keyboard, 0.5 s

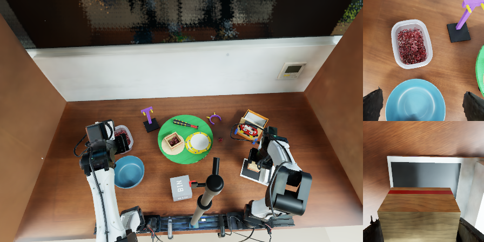R 352 933 363, -1 100 4, 93 2 -37, 55. L -286 710 372, -14 76 63, 96 -5 28, 75. Camera 1012, -1 83 55, 100 2 0

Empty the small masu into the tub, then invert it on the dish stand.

R> f1 w1 x41
